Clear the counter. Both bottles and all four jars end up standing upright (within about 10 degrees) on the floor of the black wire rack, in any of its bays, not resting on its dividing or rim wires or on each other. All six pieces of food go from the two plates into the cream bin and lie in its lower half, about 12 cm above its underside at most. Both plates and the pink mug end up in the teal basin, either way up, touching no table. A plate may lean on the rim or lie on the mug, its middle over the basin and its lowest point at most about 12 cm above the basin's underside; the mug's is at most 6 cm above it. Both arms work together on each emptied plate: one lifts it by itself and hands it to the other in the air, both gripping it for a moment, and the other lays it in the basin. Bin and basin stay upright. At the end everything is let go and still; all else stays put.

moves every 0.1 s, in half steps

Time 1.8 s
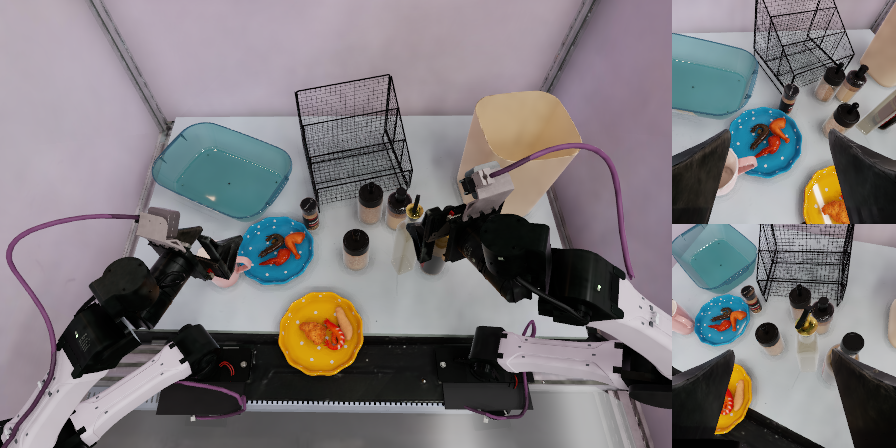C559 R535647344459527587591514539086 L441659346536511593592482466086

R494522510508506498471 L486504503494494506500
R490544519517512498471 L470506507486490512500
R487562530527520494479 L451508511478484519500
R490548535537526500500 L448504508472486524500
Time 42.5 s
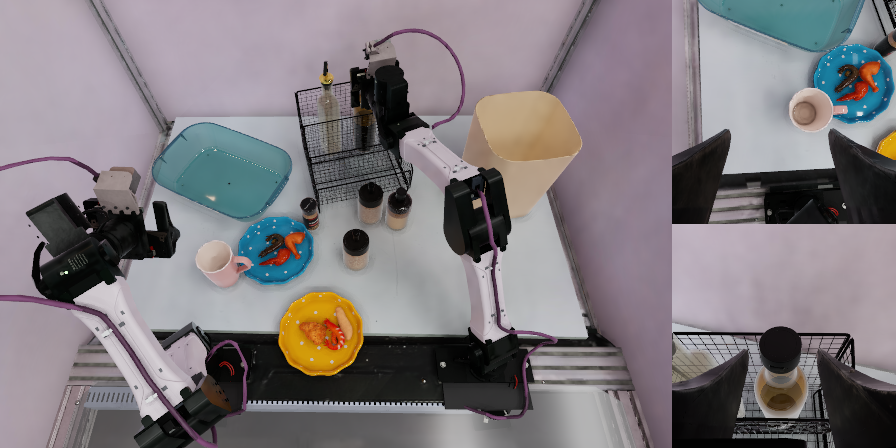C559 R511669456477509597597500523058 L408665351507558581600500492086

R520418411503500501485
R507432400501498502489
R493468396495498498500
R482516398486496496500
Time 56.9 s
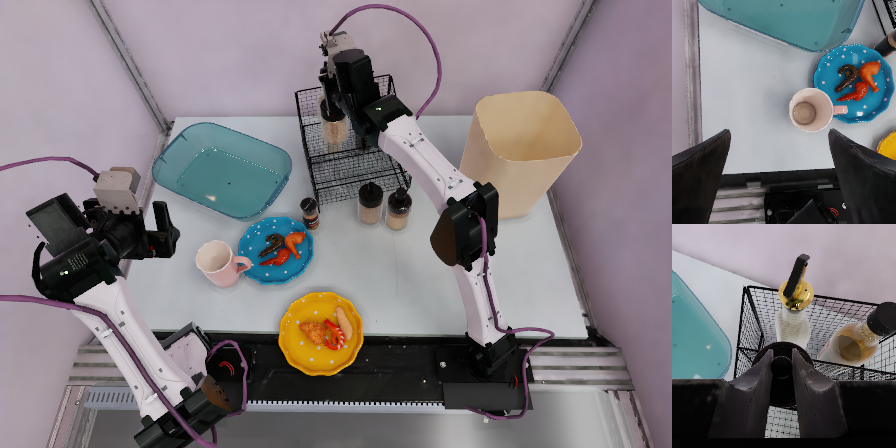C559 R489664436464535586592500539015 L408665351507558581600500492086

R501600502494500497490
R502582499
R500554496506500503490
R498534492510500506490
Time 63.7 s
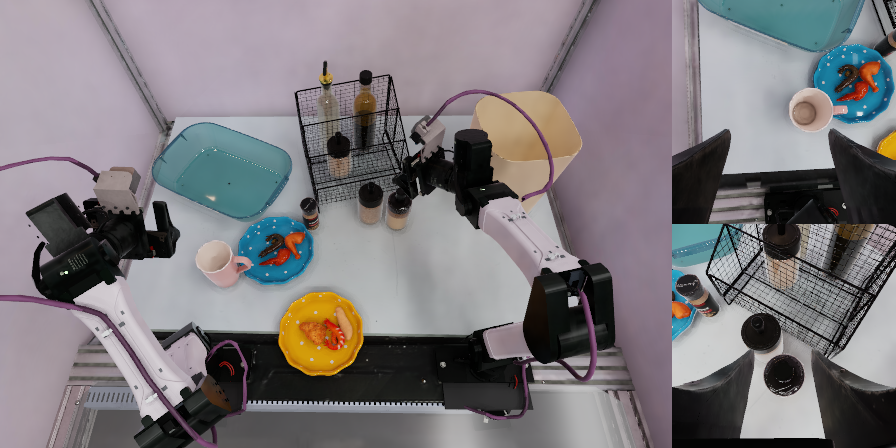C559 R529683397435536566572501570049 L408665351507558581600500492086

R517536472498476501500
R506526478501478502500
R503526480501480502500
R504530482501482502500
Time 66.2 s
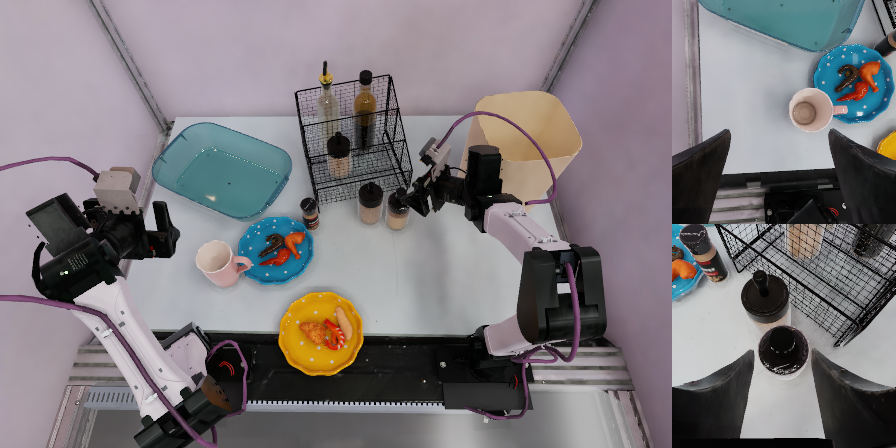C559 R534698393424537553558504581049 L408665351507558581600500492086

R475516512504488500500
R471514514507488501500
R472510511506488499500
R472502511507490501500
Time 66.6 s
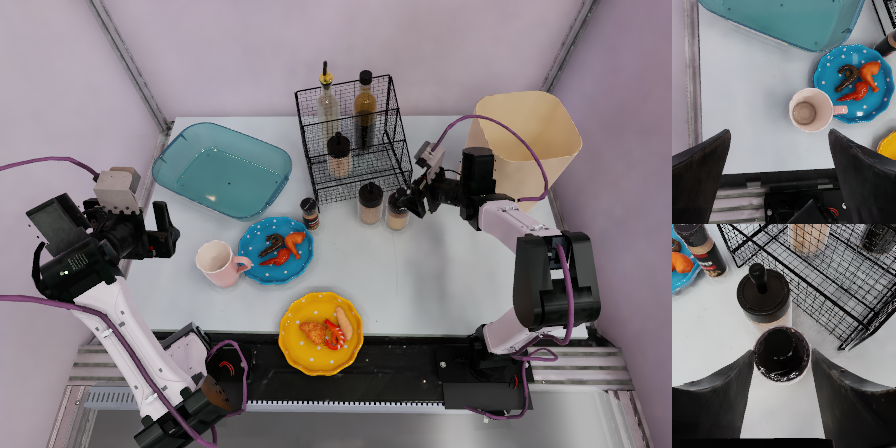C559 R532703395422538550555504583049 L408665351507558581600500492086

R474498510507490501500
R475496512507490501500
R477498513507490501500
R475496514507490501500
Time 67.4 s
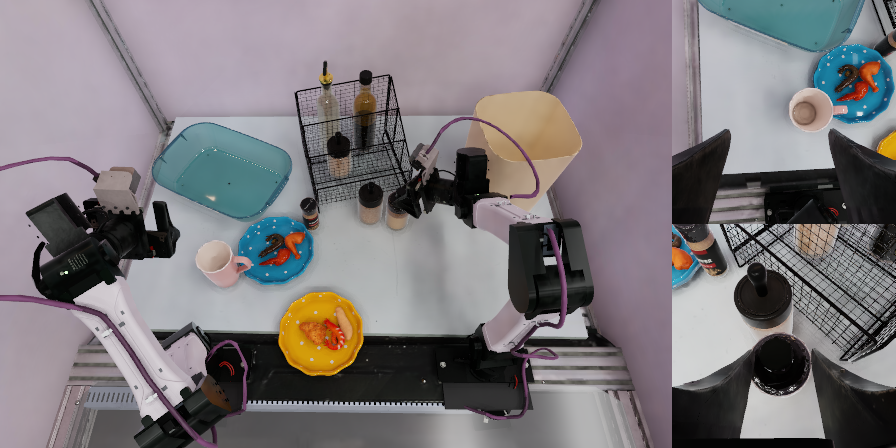C559 R529706397419537547551503586049 L408665351507558581600500492086

R484486504
R484486504
R487488505
R495492503
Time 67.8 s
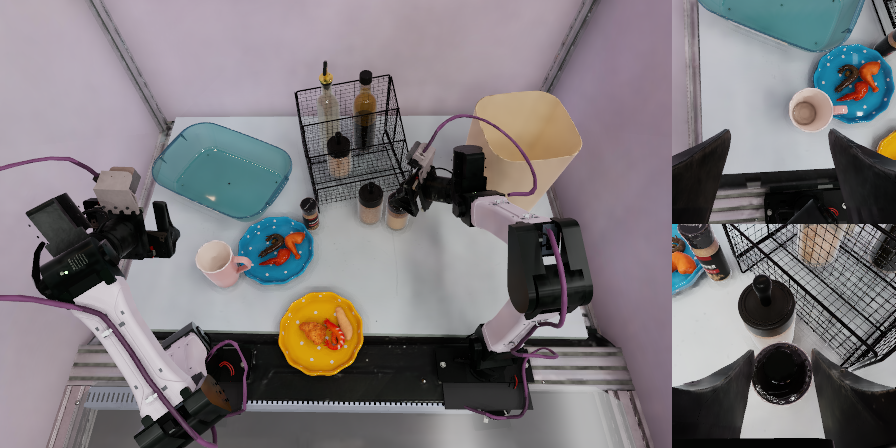C559 R527704397418535546549501587049 L408665351507558581600500492086

hold
R502504499497502499460
R502504499498502501460
R502502499498502501462
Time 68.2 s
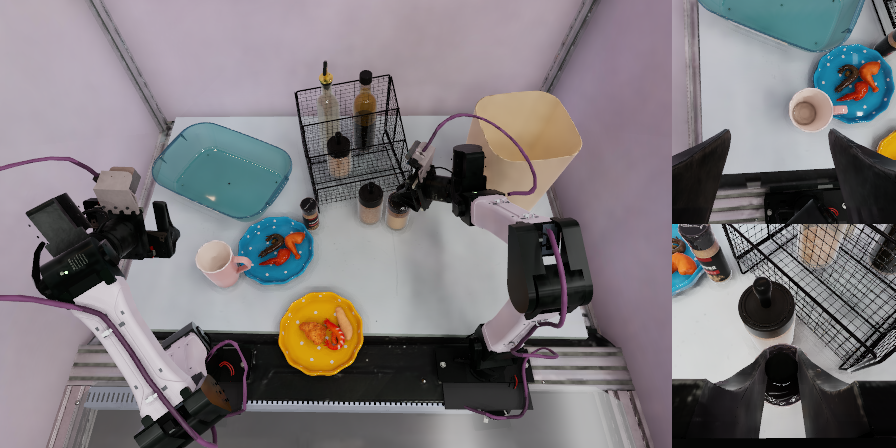C559 R527704397418536546549501587023 L408665351507558581600500492086

R502502499498502501478
R502502499498502501478
R502502499498502501478
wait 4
R512472505
R523442512
R531398519500506500490
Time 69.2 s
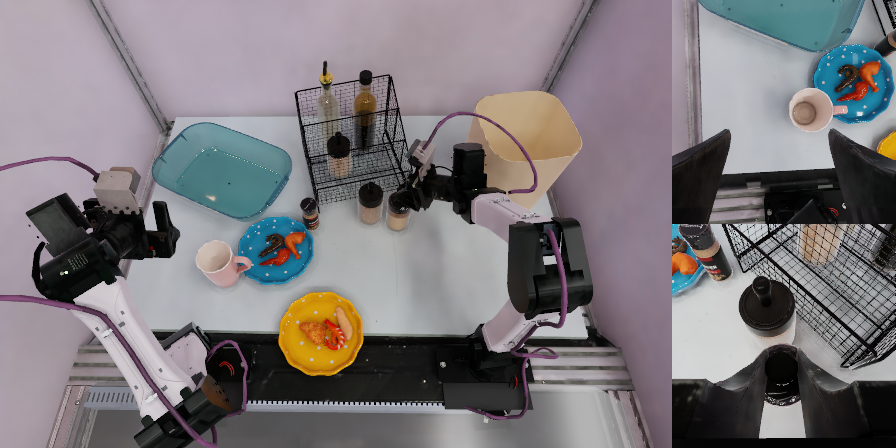C559 R528703397419538545550505586023 L408665351507558581600500492086

R538358527504510500490
R530330525512524500490
R518356513514520501490
R510362501512530500490
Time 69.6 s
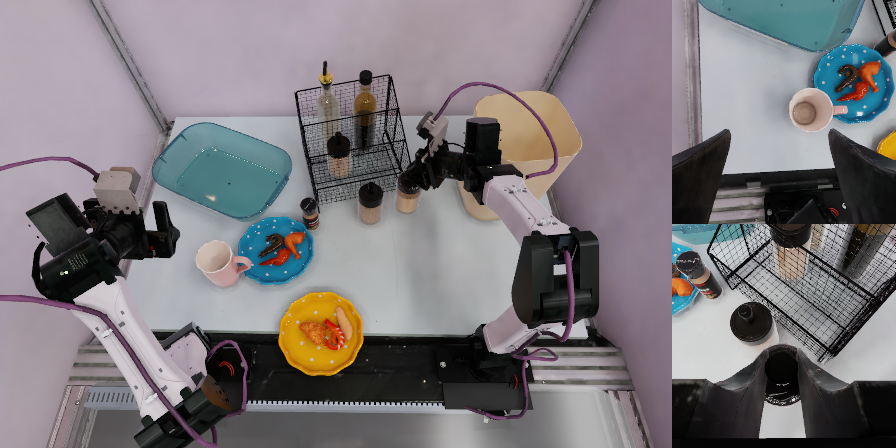C559 R533687402425539553559504581023 L408665351507558581600500492086

R504368503507538501490
R496358509506548499490
R487348518512552500490
R488346525517558502490
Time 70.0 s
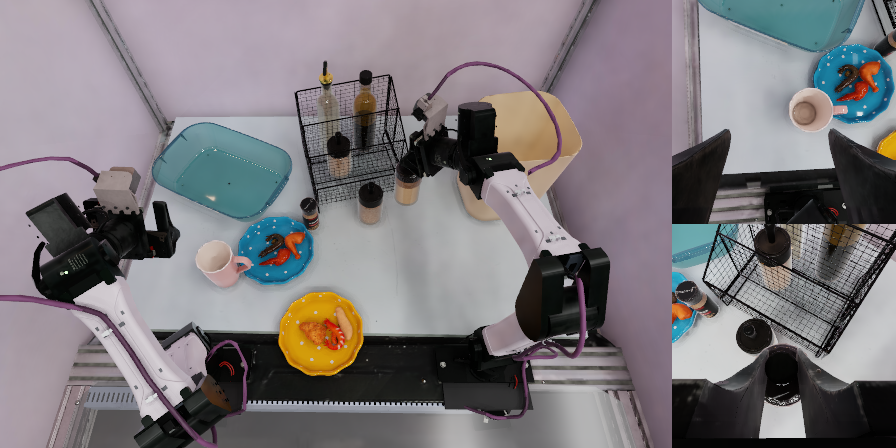C559 R530675402437543565573504568023 L408665351507558581600500492086

R486366542517562502490
R484386554515564503490
R485406563515560503490
R489430568515554503490
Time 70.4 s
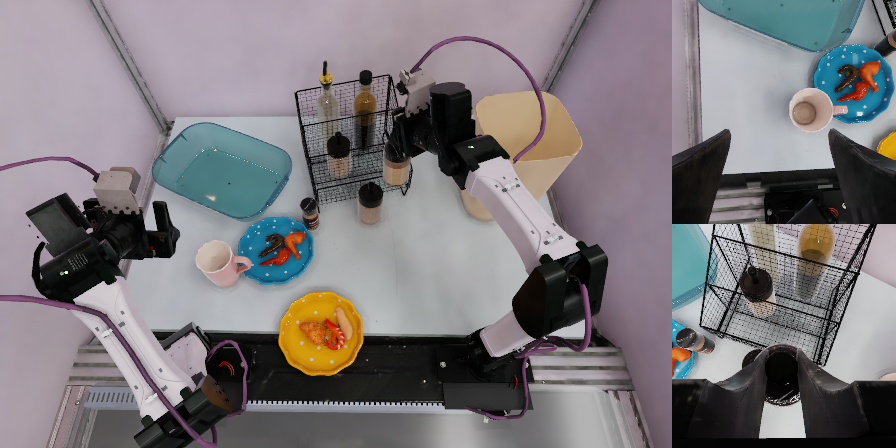C559 R524664408455543579587502549023 L408665351507558581600500492086

R497448561514546504490
R503450551515540503490
R505438538519528505490
R502428533522522506490
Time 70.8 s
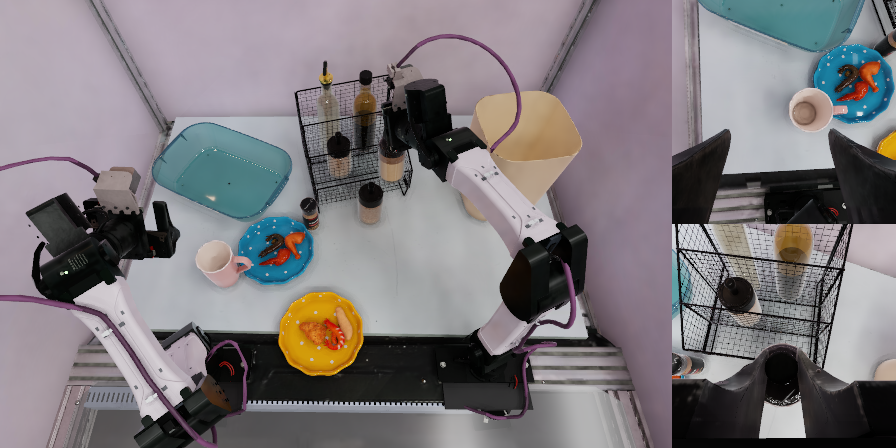C559 R523667413470546583594500534023 L408665351507558581600500492086

R499424530523518508490
R495424532523518508490
R491430533522516506490
R491434530522516506490
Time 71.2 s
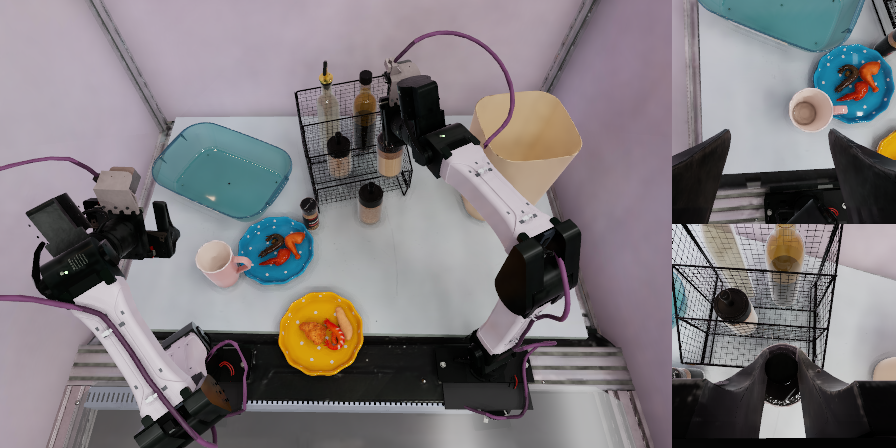C559 R522666416475545586596499528023 L408665351507558581600500492086

R492434532522516506490
R496432525522514506490
R498428522522510506490
R502428517520508507490
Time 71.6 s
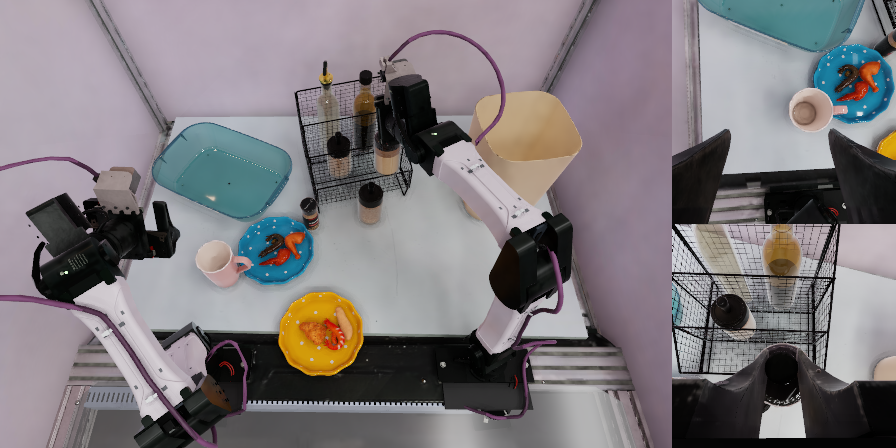C559 R521666417479545587597498525023 L408665351507558581600500492086

R503428514520506507490
R502430515520506507490
R502434515520504507490
R501440513519504505490
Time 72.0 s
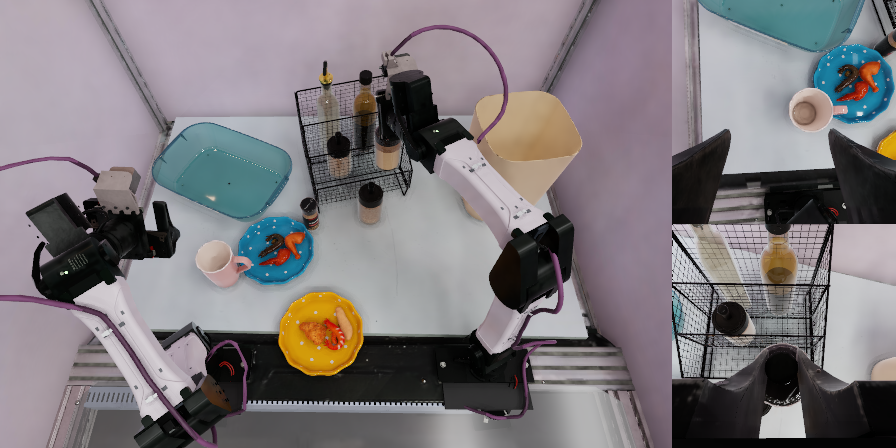C559 R521663418480542588597499523023 L408665351507558581600500492086

R499454510515502506490
R498468505511502503490
R497478504508500502490
R498484501505498502490
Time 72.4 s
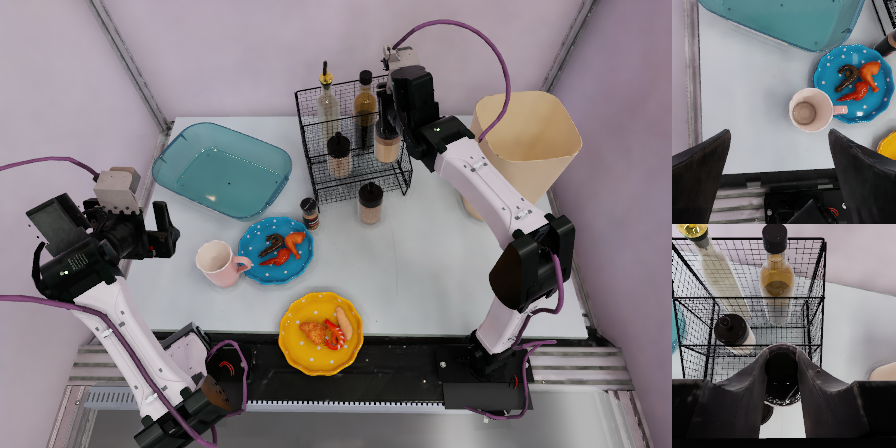C559 R521659420481538590598499521023 L408665351507558581600500492086

R497488499
R499492498
R499494498
R499494498
R501494497
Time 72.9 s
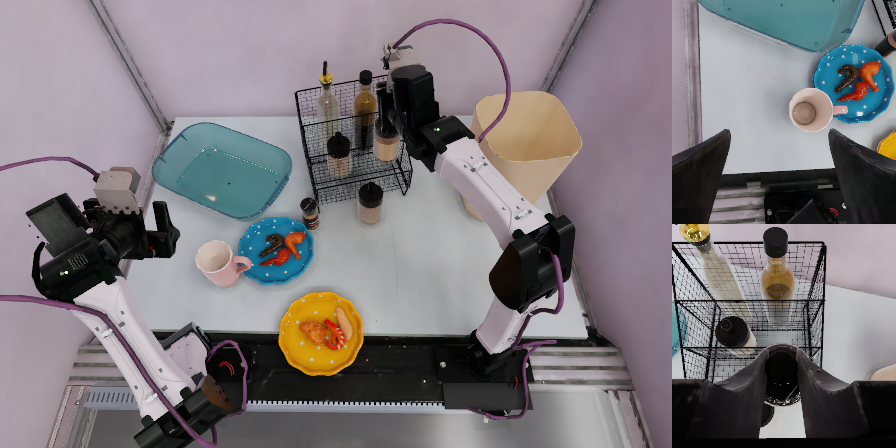C559 R521658420480538591598499521023 L408665351507558581600500492086

R501496497
R501496497
R501496497
hold
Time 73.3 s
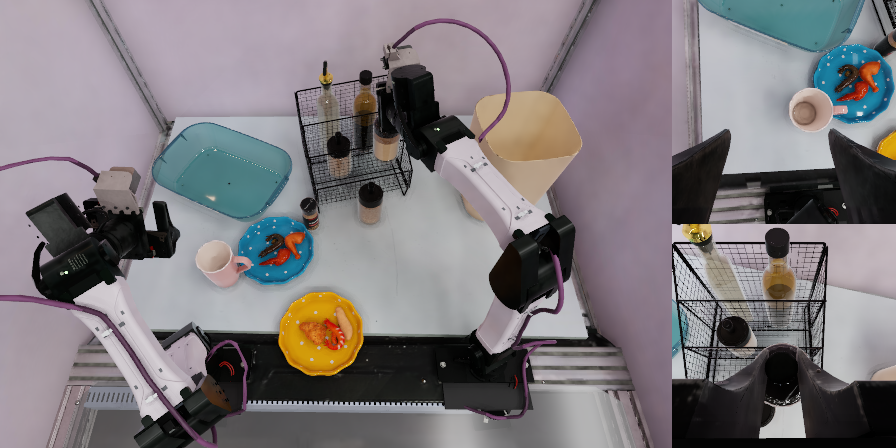C559 R520658420480537590598500522023 L408665351507558581600500492086

hold
R502498499
R504498498
R504498498
R497504520
R489510543
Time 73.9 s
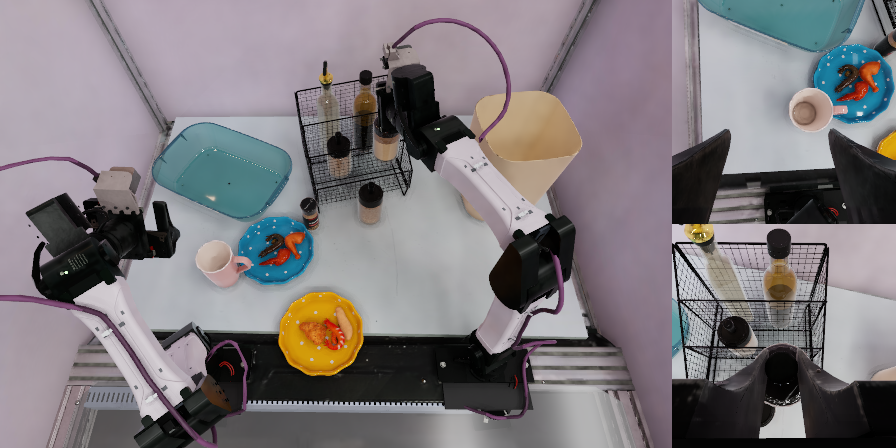C559 R520657420479537591597500523023 L408665351507558581600500492086

R481518565
R477540586
R477568595491502496490
R481580597488502495490
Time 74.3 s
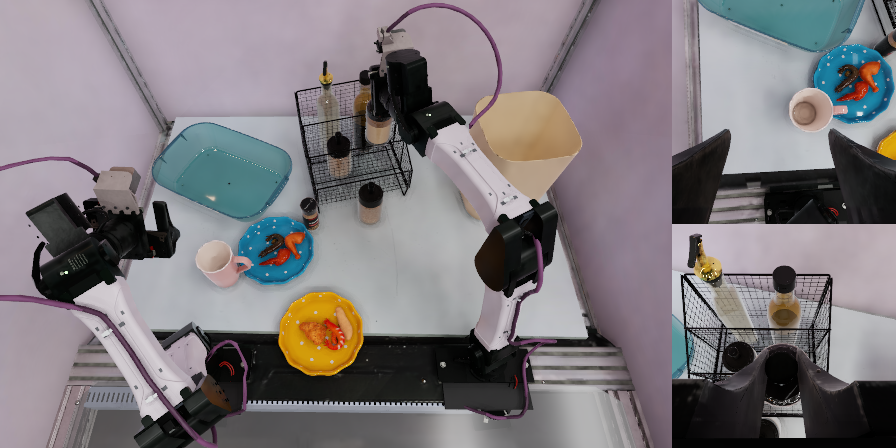C559 R516655430478533592597501523023 L408665351507558581600500492086

R483570589491502496490
R485556581494502497490
R493546554494502497490
R498542533491500496490
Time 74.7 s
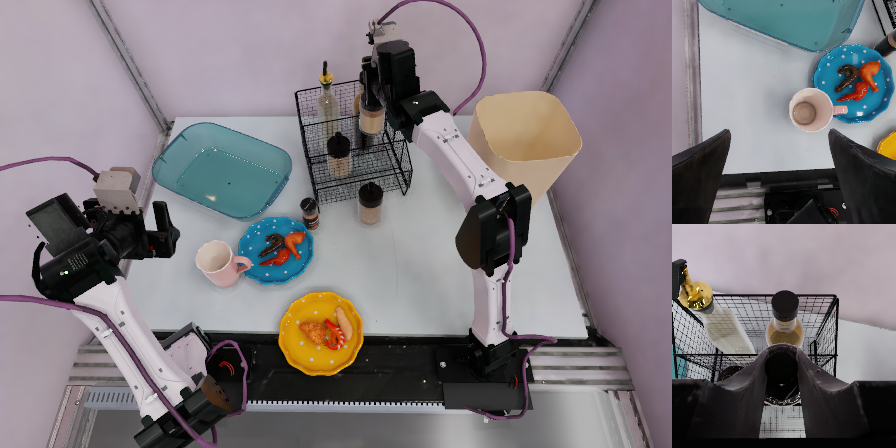C559 R513658440478532592597501523023 L408665351507558581600500492086

R504546516488500495490
R504546511488500495490
R505552513488502495490
R505558513487502493490
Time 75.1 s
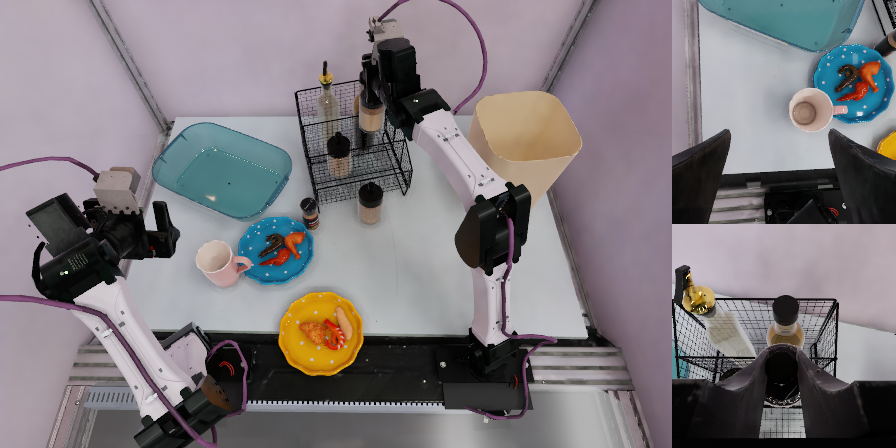C559 R513658441478532592597501523023 L408665351507558581600500492086

R506578511487502493490
R504592507490502494490
R502596499494500497490
R501590497
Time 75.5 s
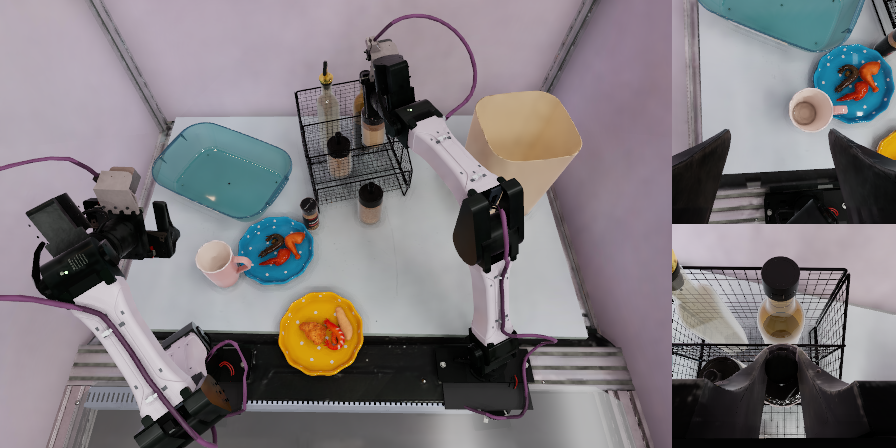C559 R514673442480540589597499523023 L408665351507558581600500492086

R499564498506500503490
R500550496507500505490
R501520493509500504490
R501512493509500504490
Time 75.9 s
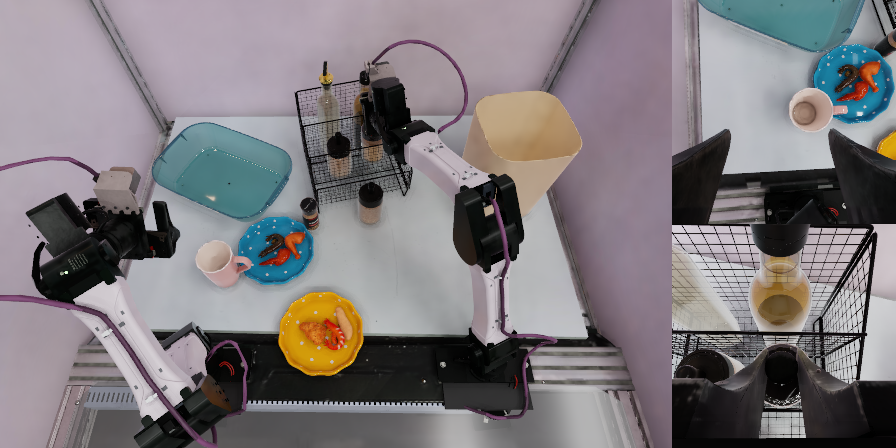C559 R514686442480541589597498523023 L408665351507558581600500492086

R501508493509500504490
R501512493509500504490
R501504493507500505490
R502502495507500505490
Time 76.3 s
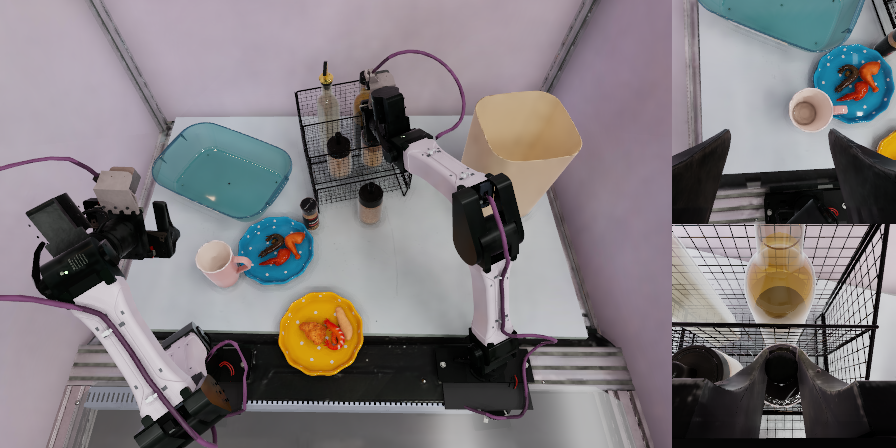C559 R514690442480540589597499523023 L408665351507558581600500492086

R500500496506500503490
R502502495506500503490
R502504495506500503490
R502508495506500503490
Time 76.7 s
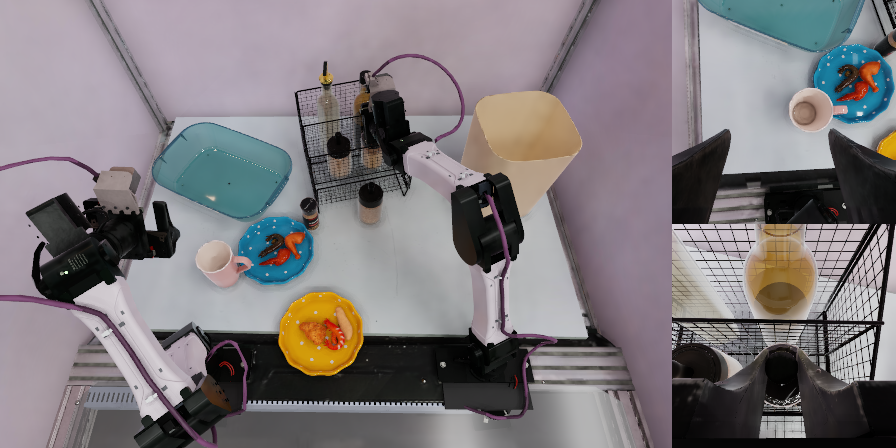C559 R514692442479540589597499523023 L408665351507558581600500492086

R500508496506500503490
R500504496506502503490
R500500496505500504490
R500498496
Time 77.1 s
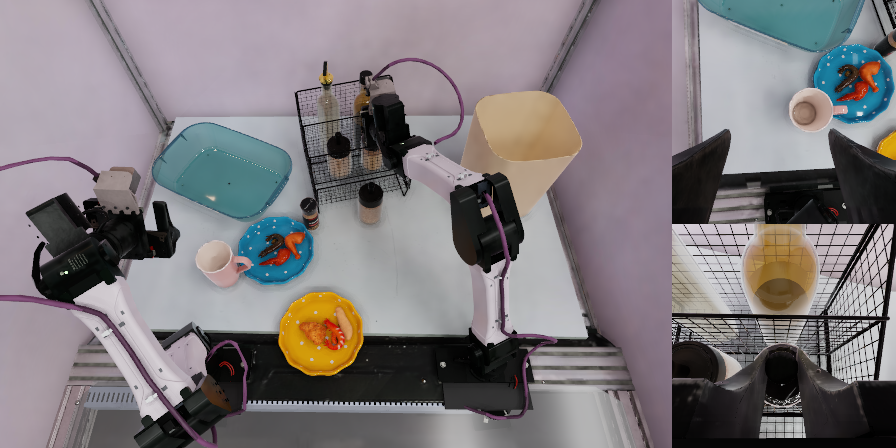C559 R514694442479539590597499523023 L408665351507558581600500492086

R501496497
R501496497
R501498497
R503496496
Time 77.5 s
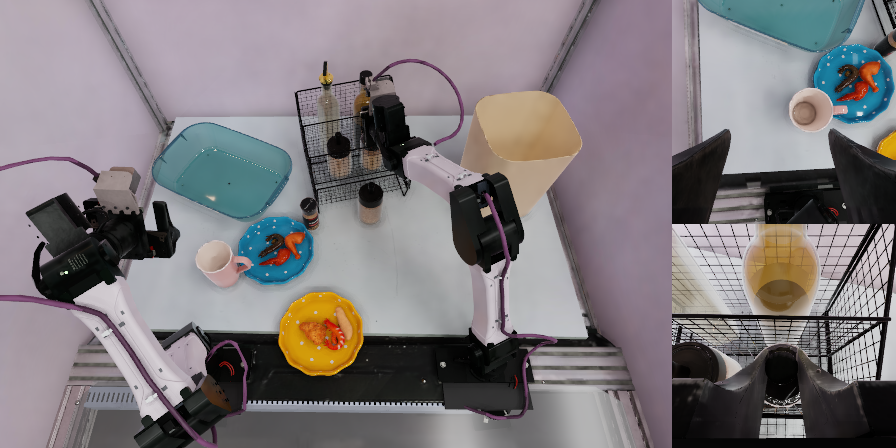C559 R514694442479538590597499523023 L408665351507558581600500492086

R502496495
R502496495
R503496494
R503496494
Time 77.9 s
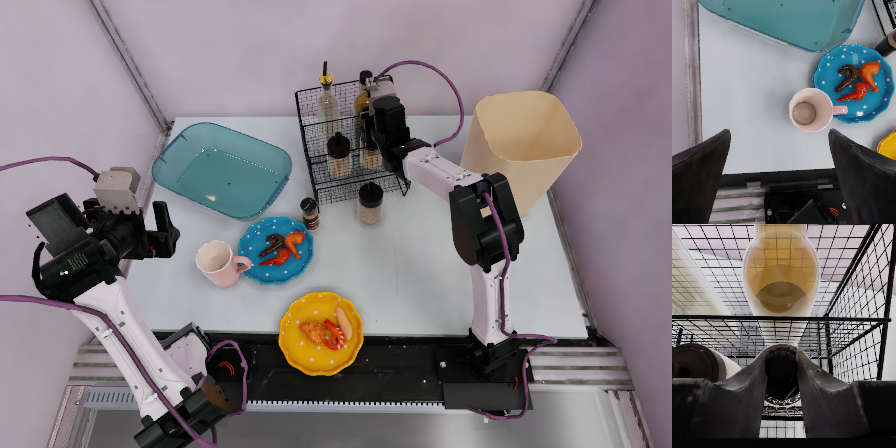C559 R514694442479536591597500523023 L408665351507558581600500492086

R503496494
R502496495
R502496495
R501496497
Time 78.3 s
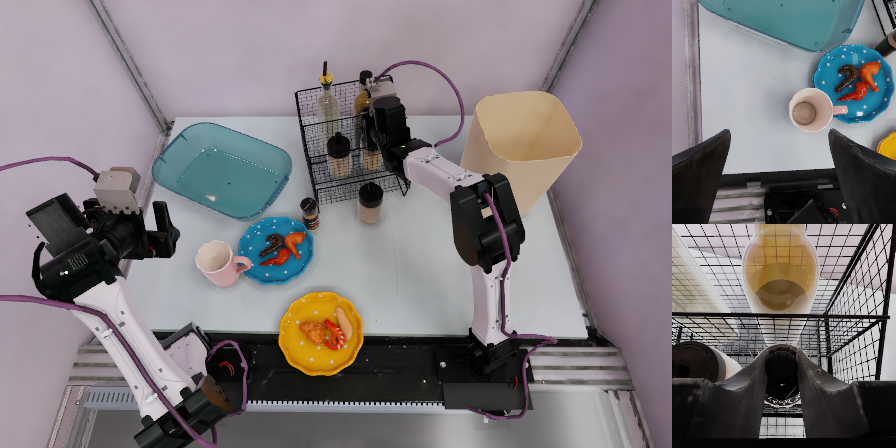C559 R514694441479537590597500523023 L408665351507558581600500492086

R501496497
R500496500
R498496501
R498496501
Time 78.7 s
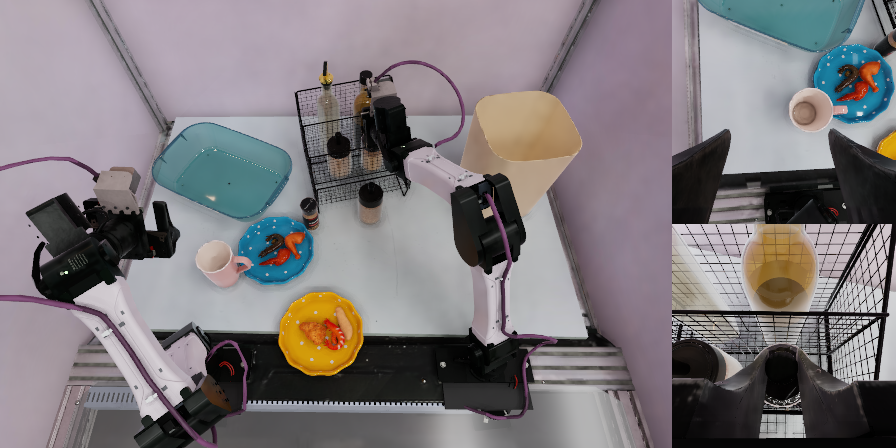C559 R514694441479538590597500523023 L408665351507558581600500492086

R498496501
R498496501
R498496501
R498496501
R498496501
R498496501502502499528
R498496501502500499528
R498496501502500499526
R499506503
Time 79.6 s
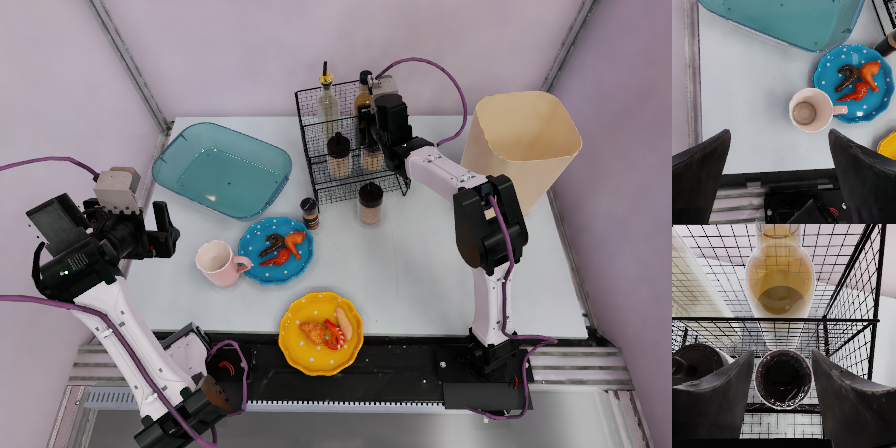C559 R514690441478535591597501523050 L408665351507558581600500492086

R499520503
R499526503495502496500
R498526501495500496500
R504500482495500496500
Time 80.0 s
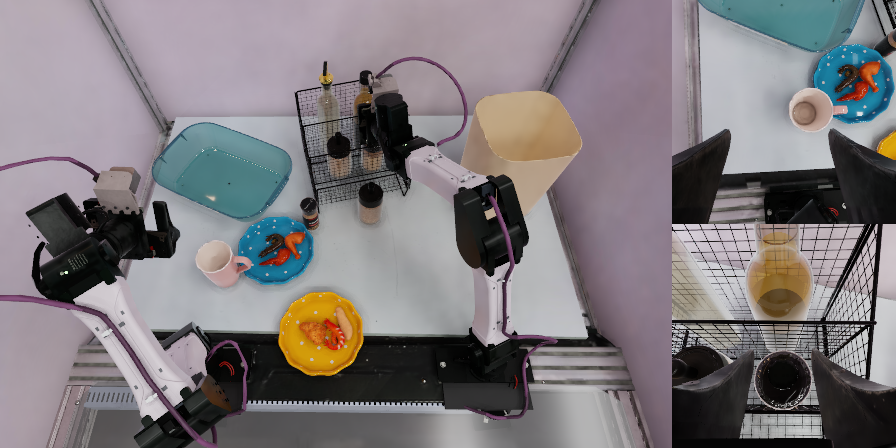C559 R515690441479534591597500523050 L408665351507558581600500492086

R510474465494500497500
R515444439494500497495
R519414419495500496495
R509432401495500498500
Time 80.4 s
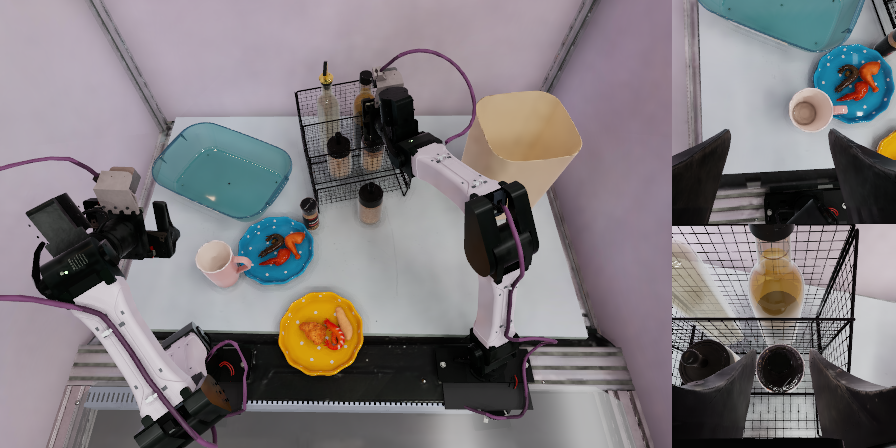C559 R517679436479533592598500522046 L408665351507558581600500492086

R496476390490498499500
R486534387482496496500
R481568392477496495500
R485570394477498495500
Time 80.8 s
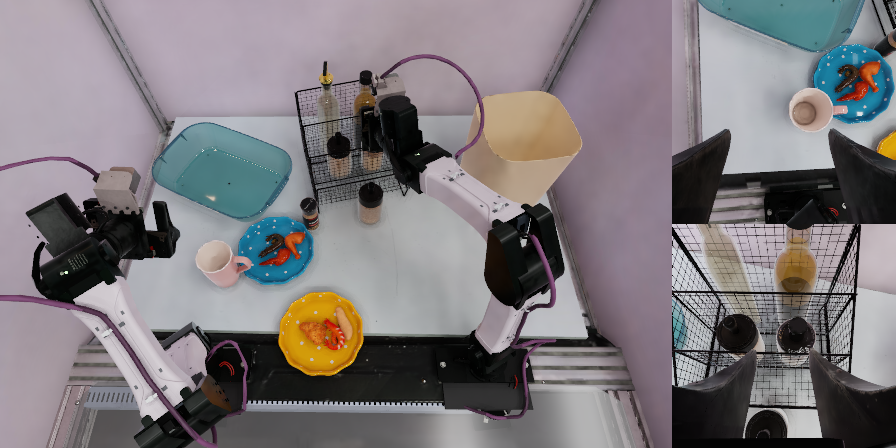C559 R514675421476534591597502525046 L408665351507558581600500492086

R490556396480498497500
R498546396485500497500
R504546400487500498500
R508544427486502496500
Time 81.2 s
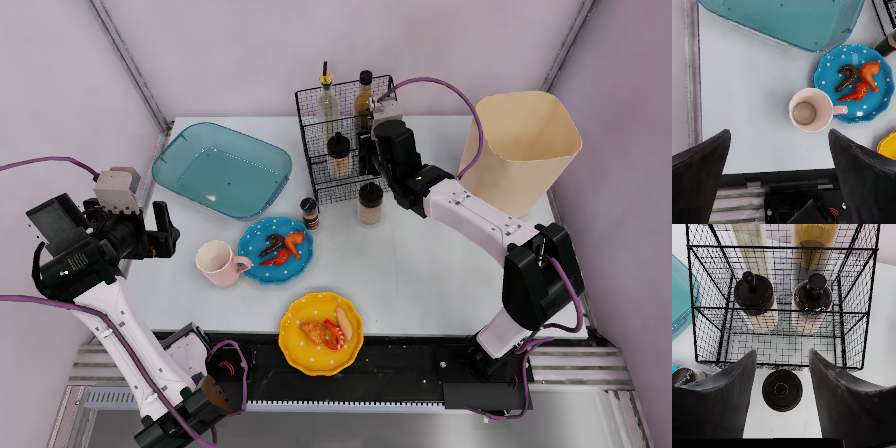C559 R512678407474537589596503527046 L408665351507558581600500492086

R510556440487502493500
R511562450487502493500
R513572445486500492500
R509556454489500492500
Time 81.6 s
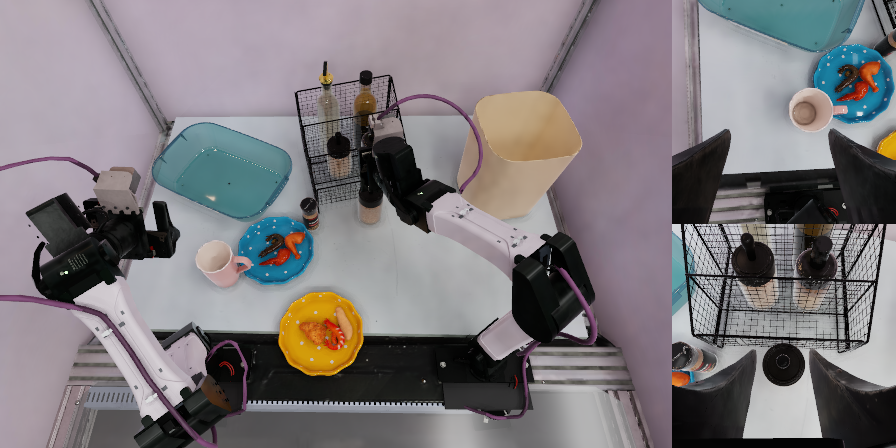C559 R513684400475542587596502526046 L408665351507558581600500492086

R507542467493500495500
R506538474495500496500
R507546476493500495500
R506544478493500495500
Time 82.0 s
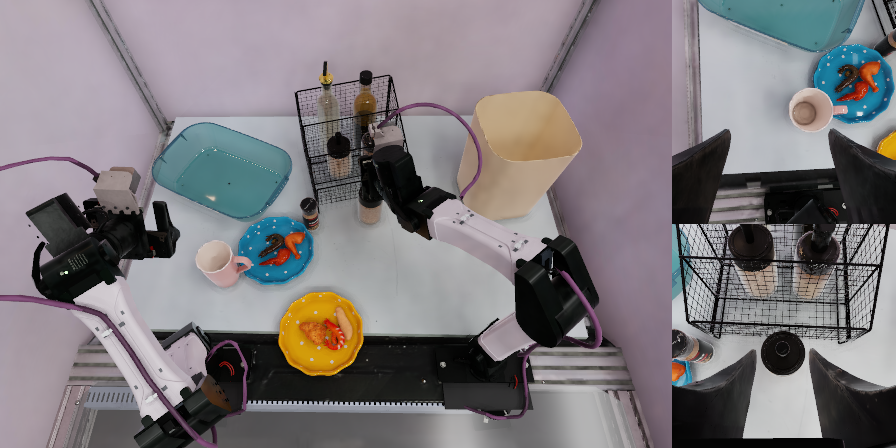C559 R514688398476543587596501527046 L408665351507558581600500492086

R503538480495500496500
R503538480
R504540477495500496500
R503534480495500496500
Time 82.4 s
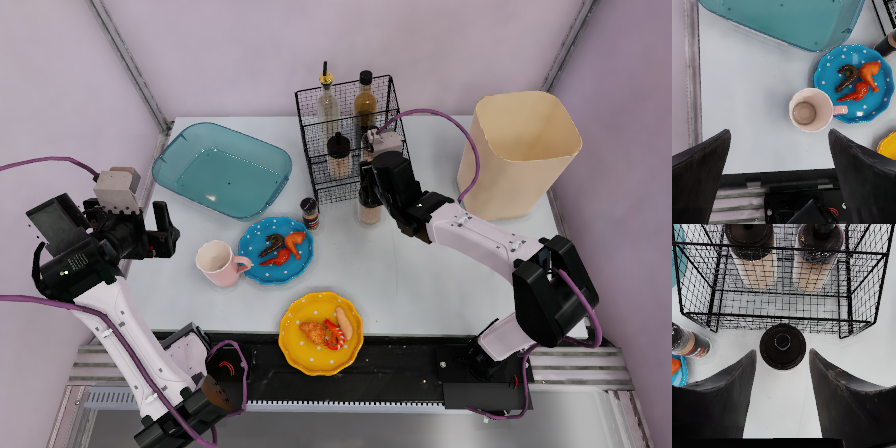C559 R514691397476544586596500527046 L408665351507558581600500492086

R503526485
R504520486
R504522486
R504522486
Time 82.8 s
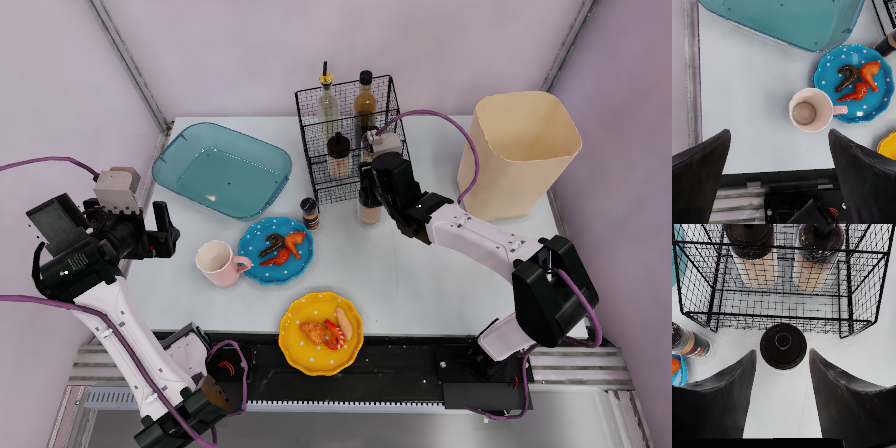C559 R514691396476544586596500527046 L408665351507558581600500492086

R504522486
R504520486
R502510492
R501502497
